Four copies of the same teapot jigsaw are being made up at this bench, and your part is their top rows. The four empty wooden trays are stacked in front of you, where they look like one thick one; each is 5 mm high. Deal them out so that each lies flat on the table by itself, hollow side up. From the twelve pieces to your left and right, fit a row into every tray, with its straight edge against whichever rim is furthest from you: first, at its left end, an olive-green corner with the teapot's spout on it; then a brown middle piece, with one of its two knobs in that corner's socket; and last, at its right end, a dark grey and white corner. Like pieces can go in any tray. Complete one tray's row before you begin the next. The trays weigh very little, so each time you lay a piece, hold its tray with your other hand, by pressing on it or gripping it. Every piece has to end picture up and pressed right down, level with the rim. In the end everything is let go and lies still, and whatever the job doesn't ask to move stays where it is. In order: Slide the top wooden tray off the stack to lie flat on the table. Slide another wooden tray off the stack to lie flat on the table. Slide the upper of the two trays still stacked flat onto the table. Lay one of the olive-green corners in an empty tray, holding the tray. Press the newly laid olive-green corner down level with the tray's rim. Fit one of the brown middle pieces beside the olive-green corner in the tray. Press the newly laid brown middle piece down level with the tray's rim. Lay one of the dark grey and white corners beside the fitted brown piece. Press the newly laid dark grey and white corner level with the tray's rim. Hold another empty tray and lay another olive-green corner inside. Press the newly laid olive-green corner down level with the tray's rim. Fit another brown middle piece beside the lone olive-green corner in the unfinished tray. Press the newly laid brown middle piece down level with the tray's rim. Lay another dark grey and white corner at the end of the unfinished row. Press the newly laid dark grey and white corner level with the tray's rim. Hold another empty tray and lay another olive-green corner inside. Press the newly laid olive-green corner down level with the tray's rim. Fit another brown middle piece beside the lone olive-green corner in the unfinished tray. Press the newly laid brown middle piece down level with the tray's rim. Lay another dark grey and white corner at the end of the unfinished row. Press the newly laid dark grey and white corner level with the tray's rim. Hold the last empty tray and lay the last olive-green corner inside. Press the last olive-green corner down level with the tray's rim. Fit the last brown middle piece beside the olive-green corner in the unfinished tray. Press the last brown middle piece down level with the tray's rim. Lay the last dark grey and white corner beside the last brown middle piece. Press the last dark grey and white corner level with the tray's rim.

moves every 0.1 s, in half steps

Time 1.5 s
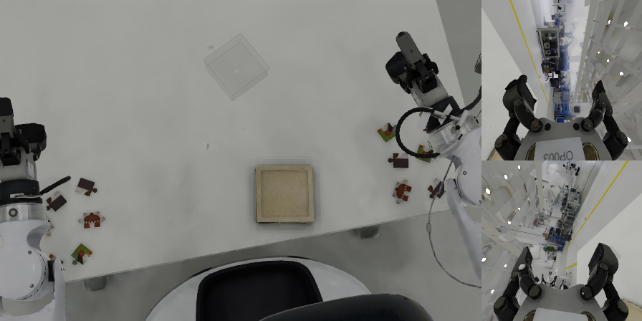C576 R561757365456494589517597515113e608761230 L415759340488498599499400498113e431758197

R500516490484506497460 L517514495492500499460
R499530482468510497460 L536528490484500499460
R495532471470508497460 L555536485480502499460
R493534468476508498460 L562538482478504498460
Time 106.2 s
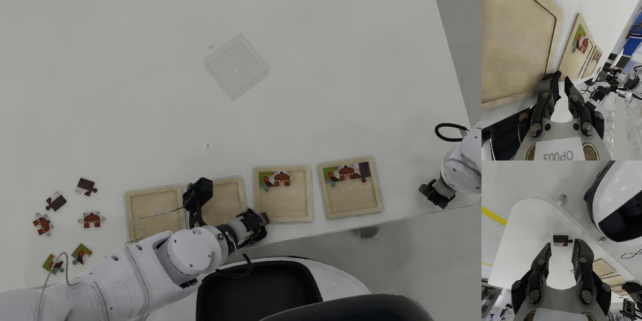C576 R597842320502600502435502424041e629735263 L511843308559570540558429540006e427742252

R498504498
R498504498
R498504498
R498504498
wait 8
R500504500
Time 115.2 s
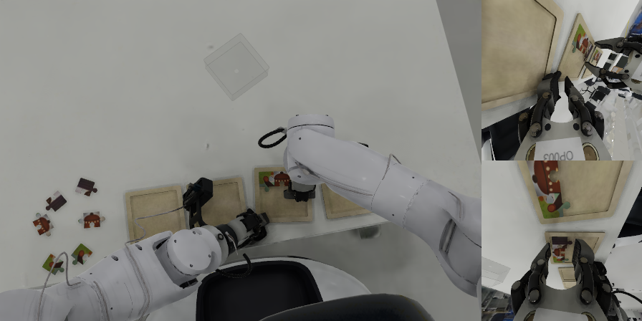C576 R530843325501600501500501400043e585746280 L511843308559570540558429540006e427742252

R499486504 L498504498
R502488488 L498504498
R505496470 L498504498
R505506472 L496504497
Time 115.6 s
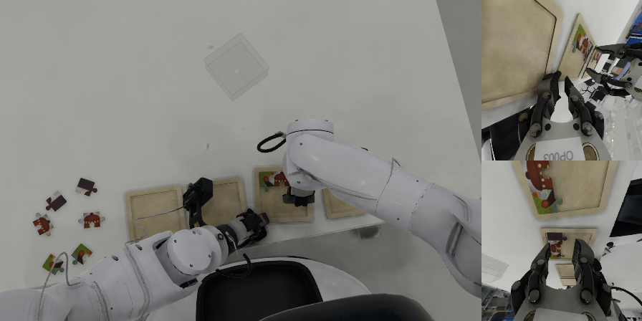C576 R529841322500600502500502400043e588746279 L511843308559570540558429540006e427742252

R504510487 L496504497
R504510499 L498504498
R506512501 L498504498
R504510503 L498504498
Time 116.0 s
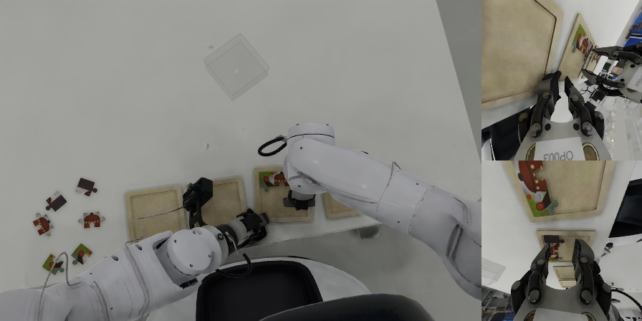C576 R529843321500600501499501400043e588747279 L511843308559570540558429540006e427742252

R502508500 L496504497
R501504506 L496504497
R502504511 L498504498
R501502508 L498504498
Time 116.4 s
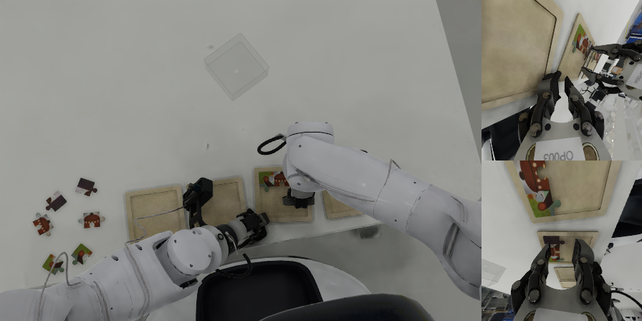C576 R529843322500600501500501400042e586747279 L511843308559570540558429540006e427742252

R497502504 L498504498
R495502503 L496504497
R491504503 L496504497
R502502502 L498504498
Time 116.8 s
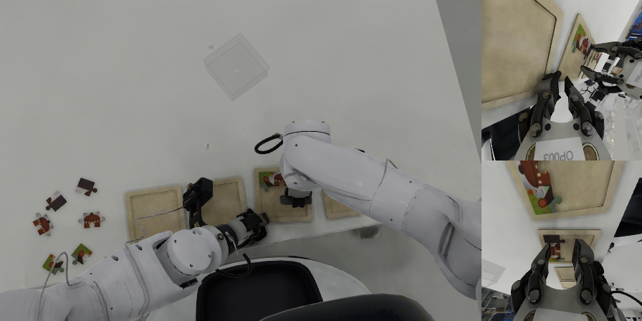C576 R528843323500600501500501400042e585747279 L511843308559570540558429540006e427742252

R508502501 L498504498
R514502502 L498504498
R516502501 L496504497
R513498506 L496504497
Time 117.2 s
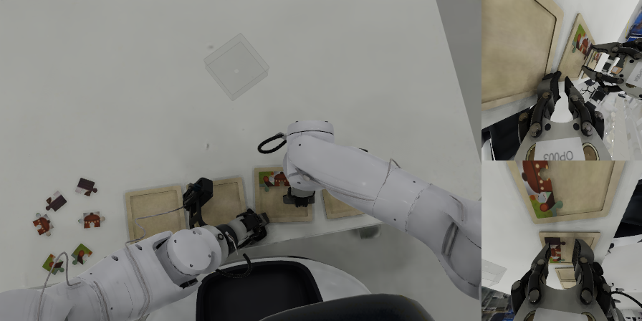C576 R530843323500600501500501400042e586747279 L511843308559570540558429540006e427742252

R510494512 L498504498
R507488517 L498504498
R507486517 L498502498
R506486515
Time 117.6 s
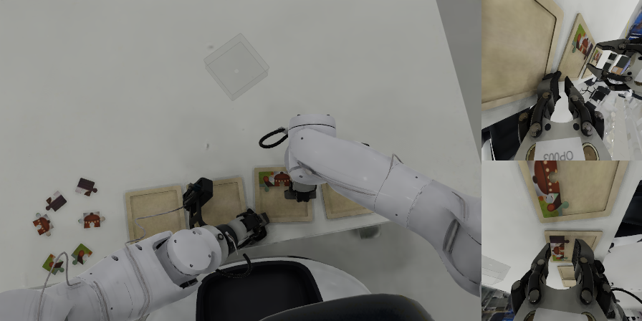C576 R530841325500600501500501400042e586746280 L511843308559570540558429540006e427742252

R505492509 L500498502
R503496505 L501496504
R504500503 L501490506
R504500503 L503486507
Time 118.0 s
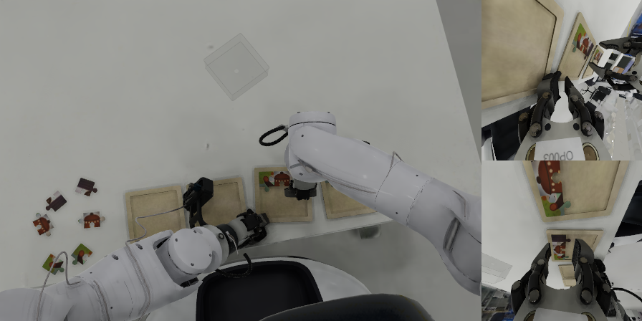C576 R530841326500600501500501400042e586746281 L511843308558571539558430541006e427742252

R506500503 L503484509
R504500503 L504484511
R504500503 L504486513
L504488513
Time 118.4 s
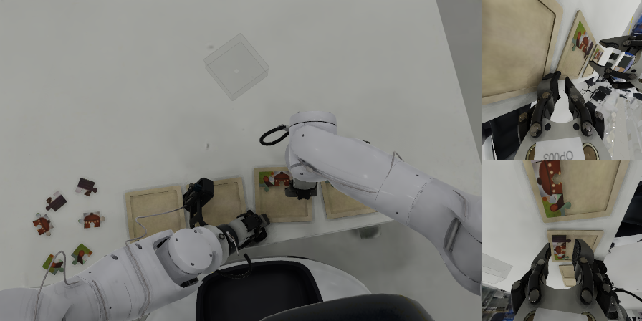C576 R530841326501600501500501400042e587746281 L511842307558572538559430541007e426741252

L502490512
L502490512
L503492509
L501494506
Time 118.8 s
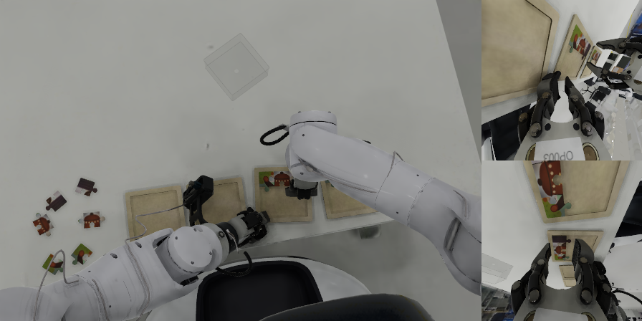C576 R531841326501600501500501400042e587746281 L512841309558571539558430541007e426741252

L502496502
hold
hold
hold
R493490495509488506495 L500474500500500500534
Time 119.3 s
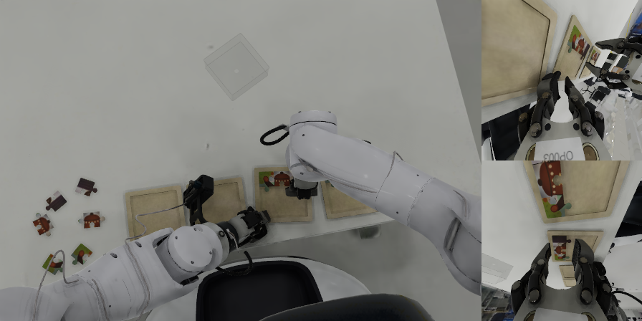C576 R530840326500600503501503400041e588745280 L512840309558571539558430541013e426741252

R486482489516476511495 L500450500500500500534
R478484474518470511495 L486464502494486501522
R473488469518470511495 L470490497486472500506
R467494464516470513495 L452504486482468499500
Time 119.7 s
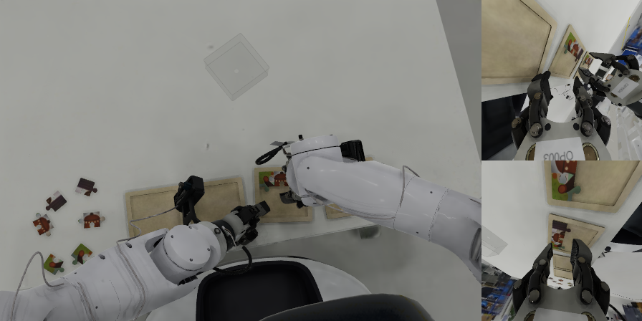C576 R525837324489598516520518404034e596745278 L507835309553574542552433553041e420738250

R471500465516470511495 L436508481482466499500
R471504465516470511495 L428508482482466501500
R469504464516470513495 L428508480482466501500
R469502464518472511495 L430504482482466499500e467502452
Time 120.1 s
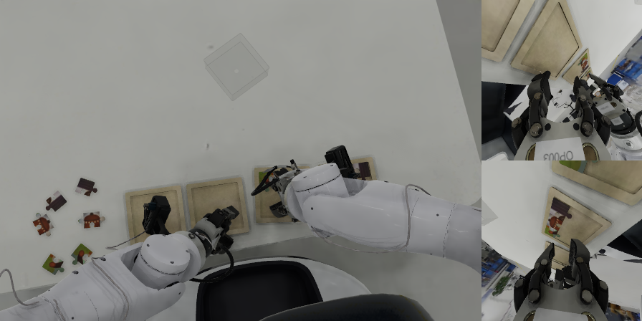C576 R519836319477594526538534414027e601745277 L493836306542579545536441572041e413737243

R470502463518472511495 L430504480482466499500e469500452
R468504460516470511495 L430504480482466499500
R472504463516470511495 L430504480482468499500
R469502464516470511495 L430502482482466499500
